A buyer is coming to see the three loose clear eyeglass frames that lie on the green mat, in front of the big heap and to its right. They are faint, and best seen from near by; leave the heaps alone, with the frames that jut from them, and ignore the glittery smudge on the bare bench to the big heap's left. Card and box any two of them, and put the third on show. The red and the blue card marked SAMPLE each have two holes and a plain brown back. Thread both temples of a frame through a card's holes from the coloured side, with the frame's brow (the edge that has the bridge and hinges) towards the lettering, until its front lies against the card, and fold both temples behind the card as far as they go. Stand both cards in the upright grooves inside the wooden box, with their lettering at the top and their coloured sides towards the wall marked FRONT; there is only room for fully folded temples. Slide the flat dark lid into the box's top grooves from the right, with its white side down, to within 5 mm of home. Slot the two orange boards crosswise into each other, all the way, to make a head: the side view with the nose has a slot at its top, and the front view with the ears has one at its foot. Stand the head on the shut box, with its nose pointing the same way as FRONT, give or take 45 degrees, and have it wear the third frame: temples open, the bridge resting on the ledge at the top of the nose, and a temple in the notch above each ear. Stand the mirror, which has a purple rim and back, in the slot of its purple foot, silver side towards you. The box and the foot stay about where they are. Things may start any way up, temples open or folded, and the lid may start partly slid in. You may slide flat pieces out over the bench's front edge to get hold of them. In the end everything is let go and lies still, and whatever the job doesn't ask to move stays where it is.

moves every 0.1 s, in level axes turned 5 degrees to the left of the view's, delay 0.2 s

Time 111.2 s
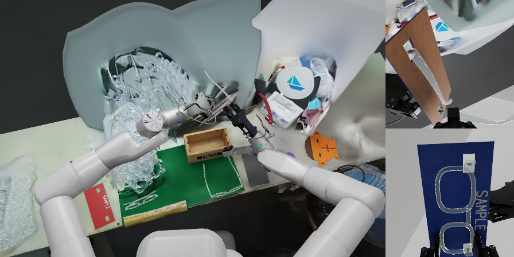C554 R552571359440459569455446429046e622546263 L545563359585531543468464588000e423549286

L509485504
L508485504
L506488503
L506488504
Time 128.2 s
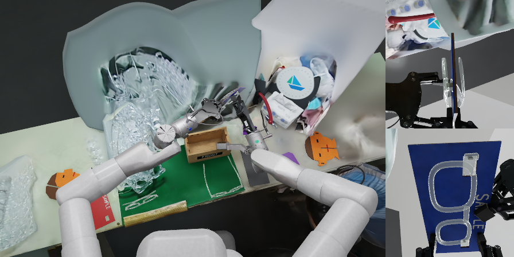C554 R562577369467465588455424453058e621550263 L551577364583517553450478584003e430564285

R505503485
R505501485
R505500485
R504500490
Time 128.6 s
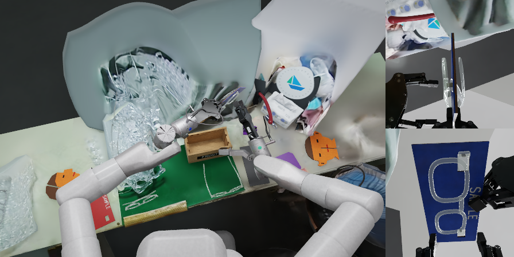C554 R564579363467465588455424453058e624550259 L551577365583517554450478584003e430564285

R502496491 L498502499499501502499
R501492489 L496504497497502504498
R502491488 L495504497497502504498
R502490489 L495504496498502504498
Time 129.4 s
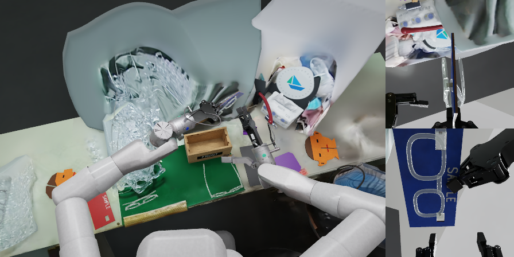C554 R564573354467466588455424453058e629545253 L548580362584528547457481588003e428561286

R502491489 L495505497497503505498
R502490489 L494504498498503504498
R502490489 L494505498497502504498
R502490488 L494506497497502505498
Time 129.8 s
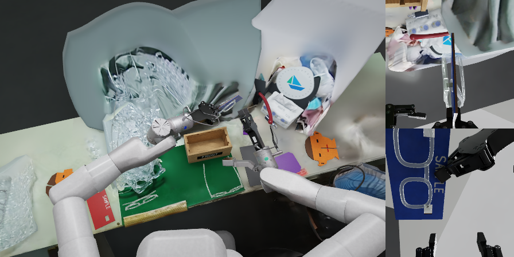C554 R564570350467466588455424453058e631543249 L547582360584533543461482590003e427559286

R502491488 L495504497497503505498
R502492490 L495504498498502504498
R502495495e504501490 L493506497497503505498
R502499499e503503493 L492509493495505507498
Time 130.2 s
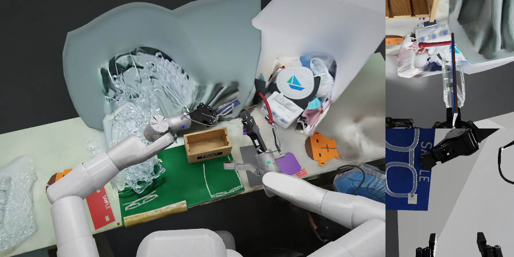C554 R564565346467465588455424453058e632542245 L545585359583542537466484593003e427556286

R502503499 L490509495494504508498
R501504499 L492506496496503506498
R501502500 L493507495496504506498
L492509494495505508498
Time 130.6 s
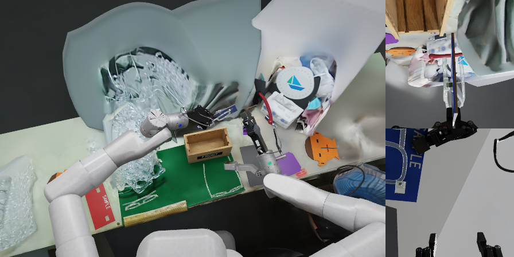C554 R565565346467465588455424453058e633542244 L542588356581551530472488595003e427553287

L492509495495505508498
L494506496496504506498
L494507497496503506498
L494507496496503506498
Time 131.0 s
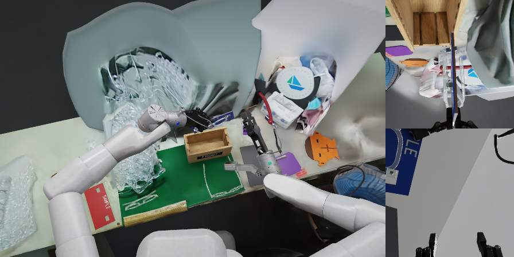C554 R565565346467466588455424453058e633542244 L539592353577560520480494598003e429549288

L495507496497503505498
L495506497498503504498
L495506497498502504498
L496505498498502504498
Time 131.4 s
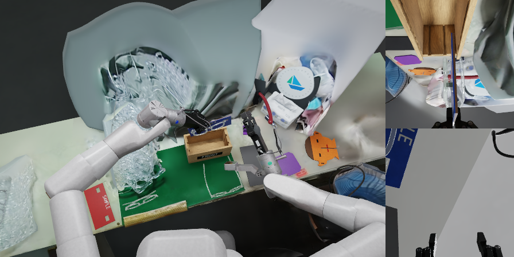C554 R565565346467466588455424453058e633542244 L537595351574566513485498599003e431547289

L498505499498501502498
L499505501
L499506500
Re501504496 L500507499500501501498
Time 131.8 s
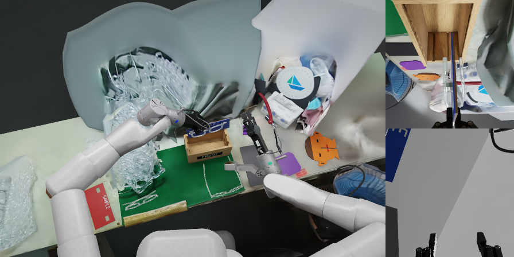C554 R565565346467466588455424453058e633543244 L536596351572568510486500599003e432546289

Re502504495 L500507499
R502501499 L500506499
L499506499
L499506499
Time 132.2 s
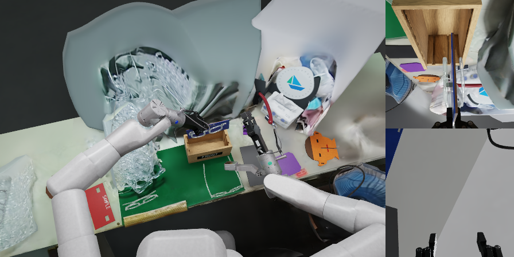C554 R565566346467466588455424454058e633543243 L536598351572569510487499599003e432547289

R499498500 L499506499
L499506499499500501498
L499506500
L499507500
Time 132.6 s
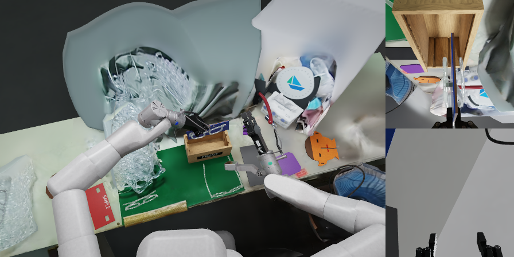C554 R565565346467466588455424453058e633543243 L536600351572569510487500599003e433548289

L499506499
L500504499
L500502499
hold
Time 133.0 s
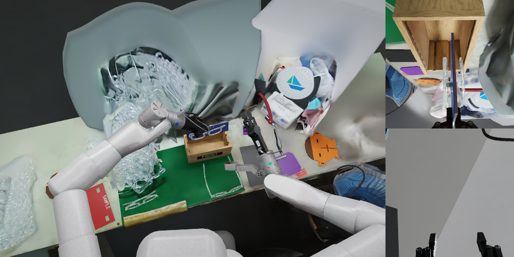C554 R565565346467466588455424453058e633543243 L536602350571569509487500599003e433548289

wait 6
L499502500500501501505
L499504499
L500503499
L500503498501500501500
L500504498
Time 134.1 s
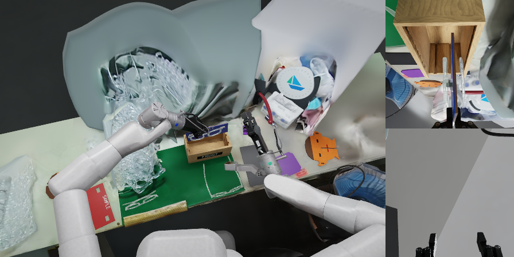C554 R565565346467466588455424453058e633543243 L536603350571570509488500599003e433548289

L499504499
L499504500
L499505500
L500505501
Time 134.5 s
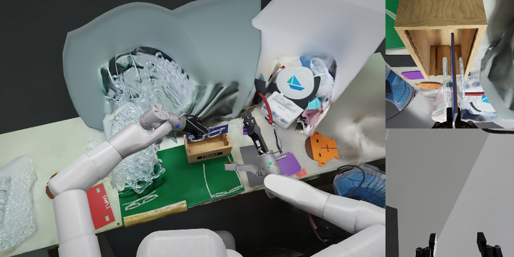C554 R565565346467466588455424453058e633543243 L536605350570571509488499599003e433549289

L500504501
hold
hold
hold
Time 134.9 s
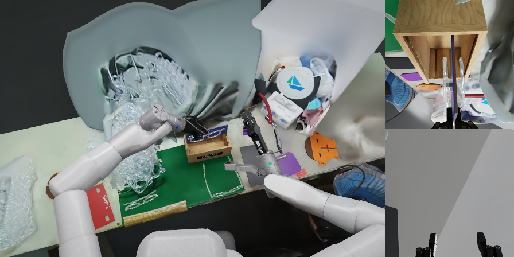C554 R565565346467466588455424453058e633543243 L535606350570571509488499599003e433549289

hold
L500503500
L500507499500501499500
L499509499500501500500
L498508499499500502500
L501507500499500503500
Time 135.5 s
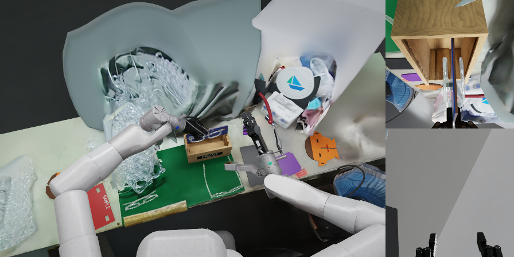C554 R565565346467466588455424453058e633543243 L535608350570570509488499599003e433550289

L502509500499500504500
L503510500500500504500
L503511500500500504500
L503512500499500503500
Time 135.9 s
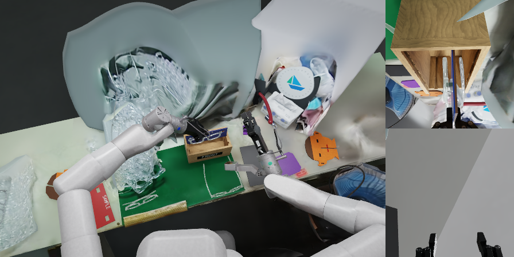C554 R565565346467466588455424453058e633543243 L536612350567574509488499599003e436551290

L502512500499500503500
L501512499
L501507499
L500507500
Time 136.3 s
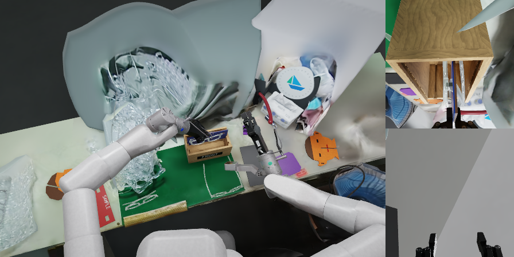C554 R565565346467466588455424453058e633543243 L537616350564576508488499599003e439551290

L500508500
L500509499
L500508499
L500507500
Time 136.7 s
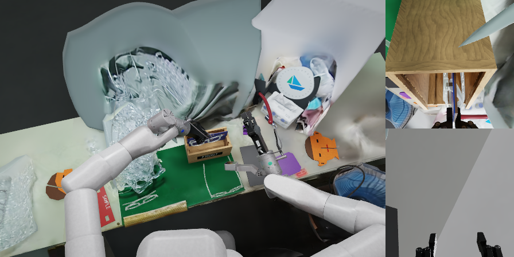C554 R565565346467466588455424453058e633543243 L537619350564576508488499599003e439553290

L500507500
L500506499
L500505499
L500503500
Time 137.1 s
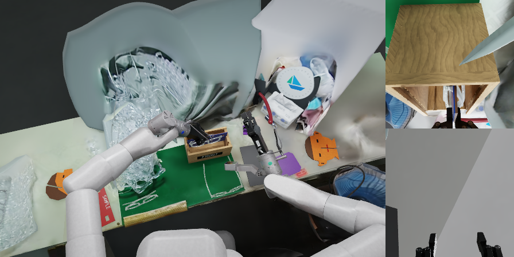C554 R565565346467466588455424453058e633543243 L537622350564576508488499599003e440554290

L500503500
L500504499
L500505499
L500505500
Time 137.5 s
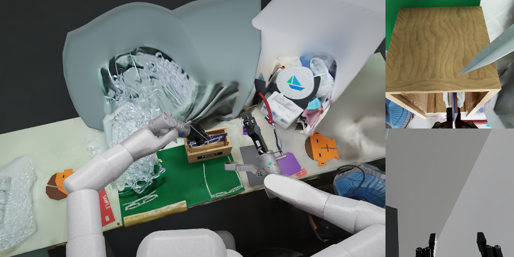C554 R565565346467466588455424453058e633543243 L537623350564576508488499599003e440555290

L501505500
L500505499
L500505499
L500505500
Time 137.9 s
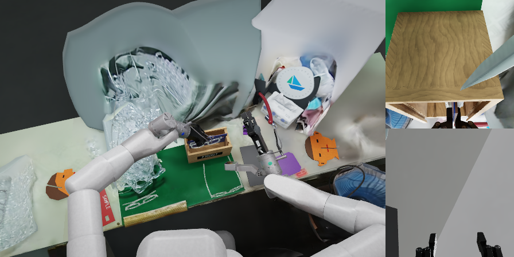C554 R565565346467466588455424453058e633543243 L537625350564576508488499599003e441555290

L500506500
L499505499
L498505498
L498504498
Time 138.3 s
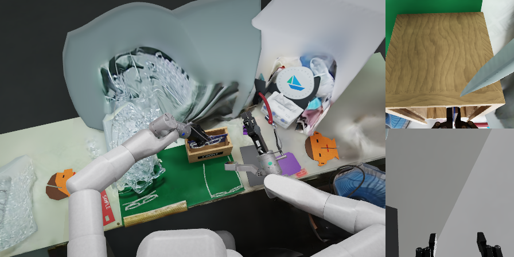C554 R565565346467466588455424453058e633543243 L537625350564576508489499599003e441556290

L498504499
L497504499
L498504499
L498504499
L498504499
L498504498
L497504498
L497504499
L498504499
L498504499
L499502499500500500514
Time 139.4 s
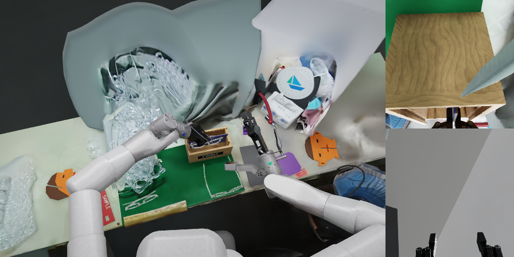C554 R565565346467466588455424453058e633543243 L537625350564576508489499599003e441556290

L500500500500500500509
L499500500500500500506
hold
L499495500
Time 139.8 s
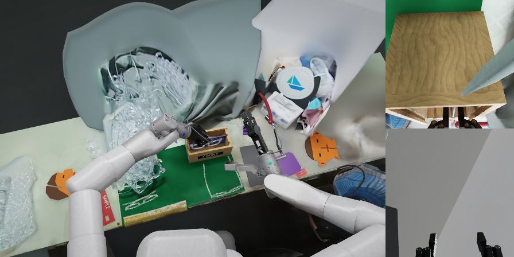C554 R565565346467466588455424453058e633543243 L538625350565576508489498599012e441556290

L499489500
L499484501
L500482501
L500482501
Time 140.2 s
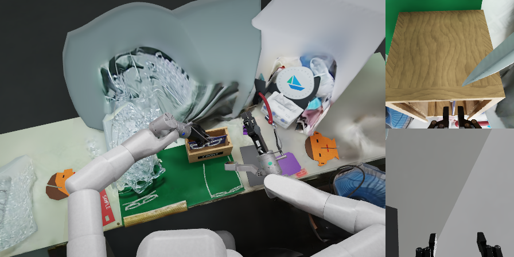C554 R565565346467466588455424453058e633543243 L537623350564576508489499599012e440554290

L500482500
L500482501
L500485501
L500491501
